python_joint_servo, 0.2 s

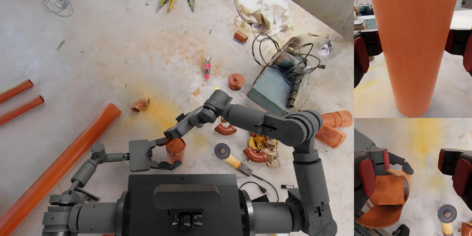R joints 27 103 130 68 -39 37 13, 442 31 362, 26 26 -93, 65 -76 -2, 106. L joints -90 -76 115 -67 -106 63 115, 345 22 178, 12 -97 -19, -99 -12 -3, 100. Camera 18 15 1502, 38 1 -92, 0 -100 -1
right.servo_j([0.469, 1.803, 2.265, 1.179, -0.683, 0.645, 0.231])
right.gripper.move(0.106)
left.servo_j([-1.573, -1.330, 2.001, -1.173, -1.855, 1.092, 2.000])
left.gripper.move(0.100)

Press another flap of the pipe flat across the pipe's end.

right.servo_j([0.533, 1.759, 2.246, 1.331, -0.706, 0.559, 0.277])
left.servo_j([-1.566, -1.321, 2.014, -1.199, -1.846, 1.074, 1.971])
left.gripper.move(0.066)
